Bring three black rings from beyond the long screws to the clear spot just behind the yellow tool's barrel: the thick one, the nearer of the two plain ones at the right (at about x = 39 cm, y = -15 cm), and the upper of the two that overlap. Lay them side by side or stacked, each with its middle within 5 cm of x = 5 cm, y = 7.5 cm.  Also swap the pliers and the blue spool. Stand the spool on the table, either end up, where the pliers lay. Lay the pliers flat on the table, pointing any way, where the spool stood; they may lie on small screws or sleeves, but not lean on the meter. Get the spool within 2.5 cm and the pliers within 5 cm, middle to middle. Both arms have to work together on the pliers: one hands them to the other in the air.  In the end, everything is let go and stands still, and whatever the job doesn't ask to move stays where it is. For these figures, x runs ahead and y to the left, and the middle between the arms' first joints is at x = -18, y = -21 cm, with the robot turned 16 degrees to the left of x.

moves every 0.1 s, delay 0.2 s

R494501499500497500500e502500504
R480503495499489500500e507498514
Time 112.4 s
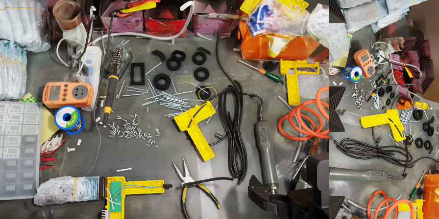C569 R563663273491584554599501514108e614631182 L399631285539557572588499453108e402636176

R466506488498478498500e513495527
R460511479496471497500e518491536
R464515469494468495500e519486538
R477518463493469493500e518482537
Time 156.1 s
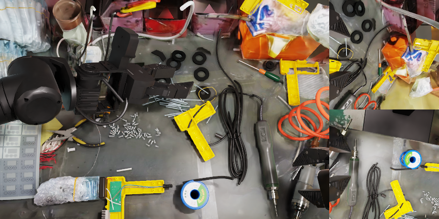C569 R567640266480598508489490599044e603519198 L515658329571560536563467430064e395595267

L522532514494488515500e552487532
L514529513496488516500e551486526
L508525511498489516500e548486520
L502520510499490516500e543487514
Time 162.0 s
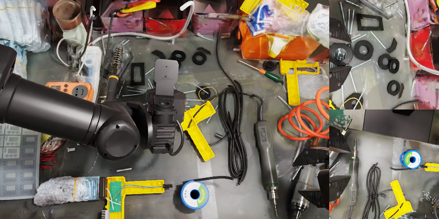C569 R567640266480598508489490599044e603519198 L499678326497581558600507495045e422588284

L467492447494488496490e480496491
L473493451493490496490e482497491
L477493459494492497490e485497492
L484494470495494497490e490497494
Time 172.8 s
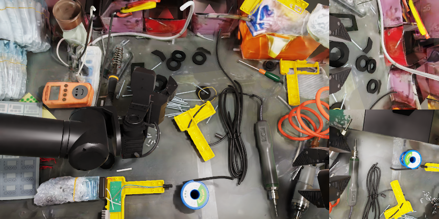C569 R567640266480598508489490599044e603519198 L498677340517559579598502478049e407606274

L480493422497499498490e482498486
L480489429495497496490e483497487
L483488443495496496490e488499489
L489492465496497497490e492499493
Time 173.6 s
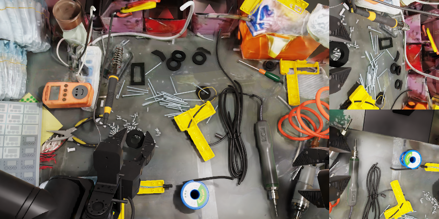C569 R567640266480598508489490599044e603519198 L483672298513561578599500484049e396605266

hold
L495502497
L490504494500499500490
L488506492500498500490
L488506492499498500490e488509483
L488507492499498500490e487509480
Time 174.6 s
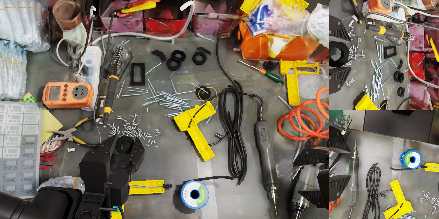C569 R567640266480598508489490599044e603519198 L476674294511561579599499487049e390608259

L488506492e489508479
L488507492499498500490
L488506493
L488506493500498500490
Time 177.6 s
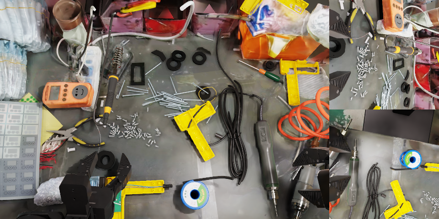C569 R567640266480598508489490599044e603519198 L466676285506561579600500492064e380611241

hold
hold
hold
hold
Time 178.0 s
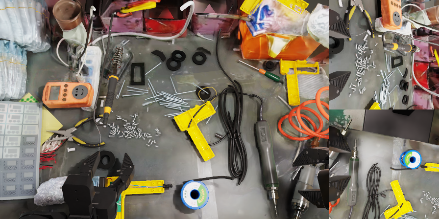C569 R567640266480598508489490599044e603519198 L468675285506561579600499492064e381613241

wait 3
L502500502501501500500e500500500
L507500507503503501500e502502503
L514500515505506502500e506506508
L522500523507508503500e509509512
L528499531509509504500e513512515
L533498537510510504500e516515516
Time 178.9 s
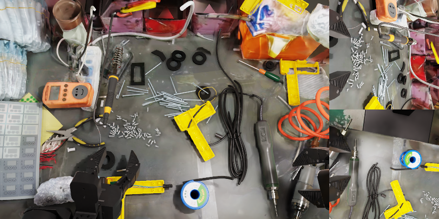C569 R567640266480598508489490599044e603519198 L473675288511558581599502486064e383615243

L536496543511510505500e518516517
L538494548511509505500e522518518
L539491553511508505500e525519518
L537489556510505505500e527520517
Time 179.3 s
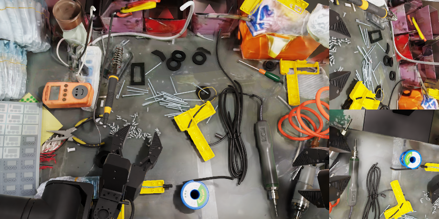C569 R567640266480598508489490599044e603519198 L488674303521547586595511471064e390621249

L533488559507503504500e529520516
L529488560504501503500e530519513
L521488561502499502500e531519511
L515490558499498501500e531518509
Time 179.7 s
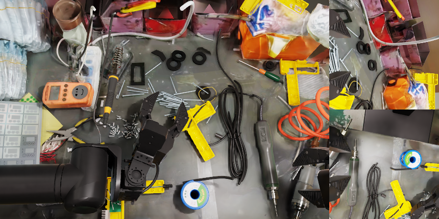C569 R567640266480598508489490599044e603519198 L505670324526538589591521465064e402629256

L506495554495496500500e531517507
L502500548493495498500e531516505
L497505541491494497500e530515503
L494511533488495496500e528513501
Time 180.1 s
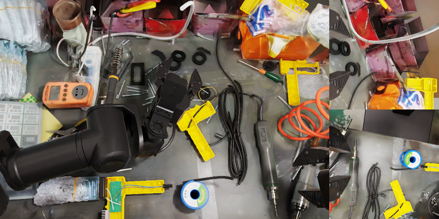C569 R567640266480598508489490599044e603519198 L513667346524542588592520466064e415636259

L493514526487496495500e525511500
L492517519487496495500e522510499
L493518512488497495500e518508498
L495516507490497495500e514506498
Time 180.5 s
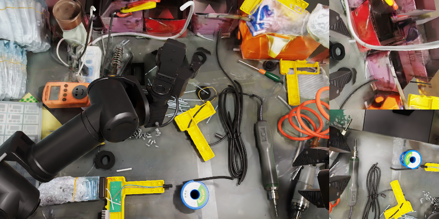C569 R567640266480598508489490599044e603519198 L513672358522555581594510468064e425642259

L496513504493498496500e510504498
L498508501496499498500e506503498
L497504501e502501499
hold
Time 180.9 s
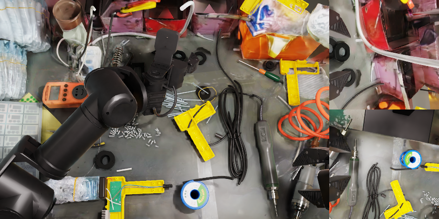C569 R567640266480598508489490599044e603519198 L512677360523564574595501469064e431644258

hold
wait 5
L501503505
L501507510500499500500
L502508511500498500500
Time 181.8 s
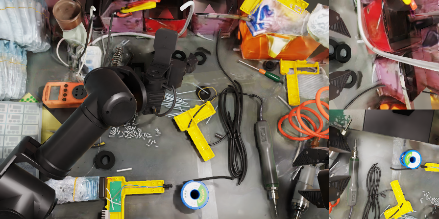C569 R567640266480598508489490599044e603519198 L511678361523564573595500470064e432644258

L502508511
L502505506
L500504504500499500500
L501505504e499495505
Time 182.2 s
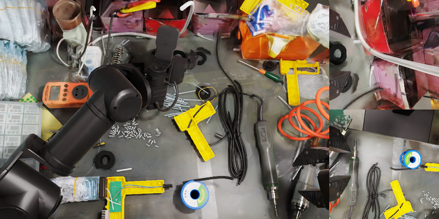C569 R567640266480598508489490599044e603519198 L512681365522564573596500472064e434643260

L501507502e497495505
L498508501
L499507500
L499505500
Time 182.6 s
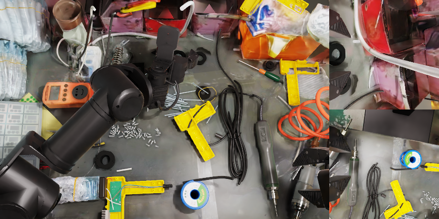C569 R567640266480598508489490599044e603519198 L512683366521564574596500473064e434642261

L499503500500500500460
L500502499499500500460
L500502499500500501460
L500501499500500501460
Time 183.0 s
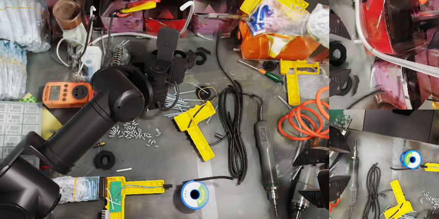C569 R567640266480598508489490599044e603519198 L512684366521564574596500473049e434642261

L500501499500500500460
L500501499500500500460
L500495499
L500489498
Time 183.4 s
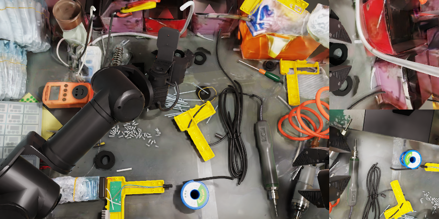C569 R567640266480598508489490599044e603519198 L512684366521564574596500473042e434642261

L499486496
L497486494e490496502
L497488492e489496501
L498490495
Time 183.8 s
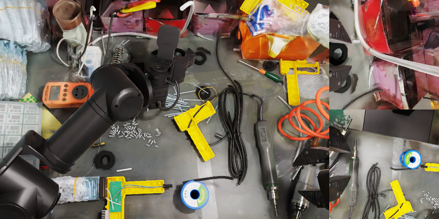C569 R567640266480598508489490599044e603519198 L512681365521565573596500473042e433642261

L500495497
L499499499
hold
hold
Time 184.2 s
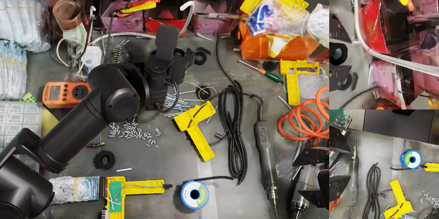C569 R567640266480598508489490599044e603519198 L512678363521564574596500473042e431641261

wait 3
L498500499e498500499
L492500498503499502490e493501497
L485501496507497505490e485501492
L482503489510497506490e478502488
L482504479512498506490e472502483
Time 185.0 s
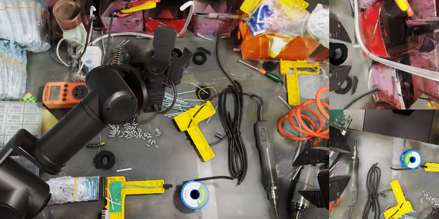C569 R567640266480598508489490599044e603519198 L508677363518562576597503475042e428641260

L482504469513499506490e467500479
L485505457512501504490e464498476
L486505445511501501490e461495474
L486505433509501499490e461491471
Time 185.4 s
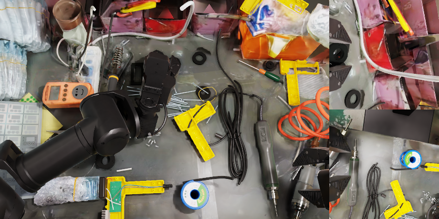C569 R567640266480598508489490599044e603519198 L499677355510547588597515481042e416641254

L486505425505502496490e461488470
L484503421502502493490e462484469
L481500421499501491490e465481471
L480498423496499490490e469479473
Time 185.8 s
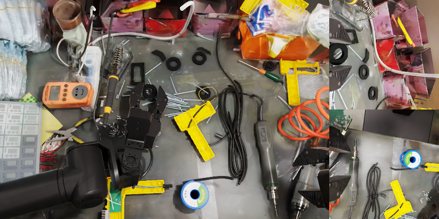C569 R567640266480598508489490599044e603519198 L490677329511535593598514483042e400637243

L478495431494497490490e474479475
L479494441493497490490e478480478
L481494453493497491490e482481482
L485495466494497493490e488486487
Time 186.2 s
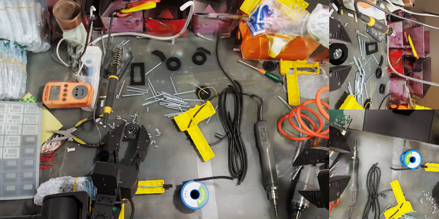C569 R567640266480598508489490599044e603519198 L479675301513538592599499486042e387629233

L492496480496498496490e494492493
L498499491e498498498
L500499498
hold
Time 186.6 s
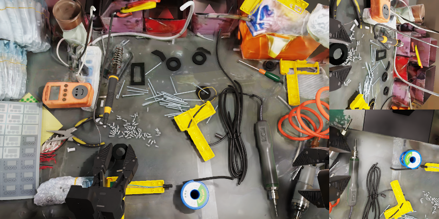C569 R567640266480598508489490599044e603519198 L473673289513543589599491490042e382623228

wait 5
L495502498500503500490
L490504496500507500490
L486505495500507501490
L485505495500507501490
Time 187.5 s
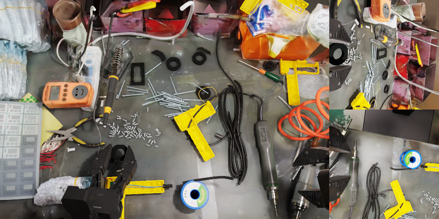C569 R567640266480598508489490599044e603519198 L472673288516543589599490487042e380620227

L486505495500508501490
L485507495500507501490
L486507496500507501490
L487507496500506501490
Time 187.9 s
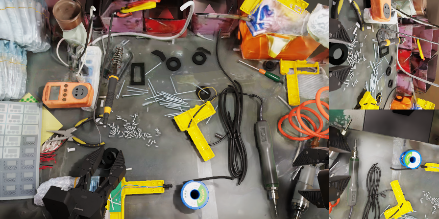C569 R567640266480598508489490599044e603519198 L467674286527543586596490475042e375610223

L490507497500504501490
L494508498
L496508499
L499508499
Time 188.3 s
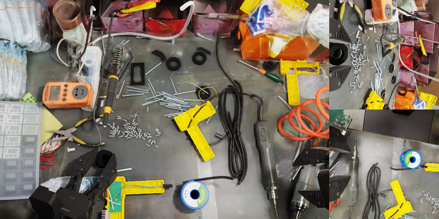C569 R567640266480598508489490599044e603519198 L463676285533543584594491468042e373604221

L501505499500501500522
L500502499500501500522
L500501499500500500520
L499501499500500500509
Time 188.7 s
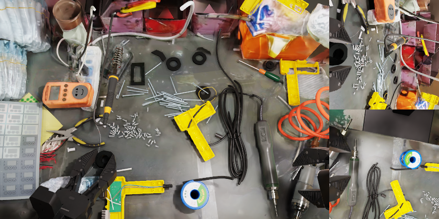C569 R567640266480598508489490599044e603519198 L463678285534543584594491467049e373605221

hold
hold
hold
hold
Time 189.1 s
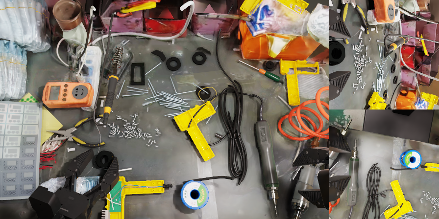C569 R567640266480598508489490599044e603519198 L462678285534543584594490467064e373605221

L500495499
L500489499
L500486496
L499486495500499500500
L498488493
L499488492500499500500
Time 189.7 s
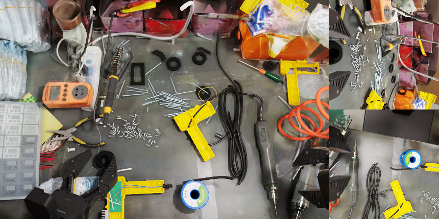C569 R567640266480598508489490599044e603519198 L462674284533543584594491467064e372601220

L498488492
L499488492499499500500
L498488492
L499490493
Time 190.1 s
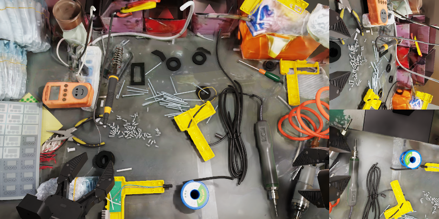C569 R567640266480598508489490599044e603519198 L461669281532543584595491469064e371597219

L499496497
hold
hold
hold
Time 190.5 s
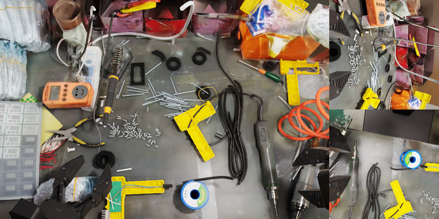C569 R567640266480598508489490599044e603519198 L460666279532544584595491469064e370594217

hold
hold
hold
hold
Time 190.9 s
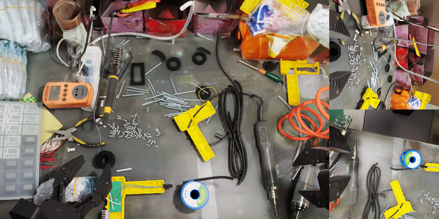C569 R567640266480598508489490599044e603519198 L460666279532544584595491469064e370594217

hold
hold
hold
hold
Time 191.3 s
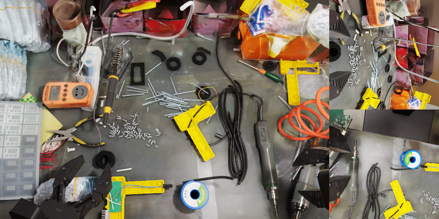C569 R567640266480598508489490599044e603519198 L460666279532544584595491469064e370594217

hold
hold
hold
hold
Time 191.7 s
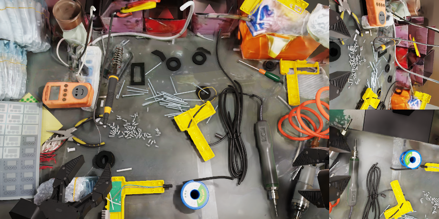C569 R567640266480598508489490599044e603519198 L460666279532544584595491469064e370594217

done
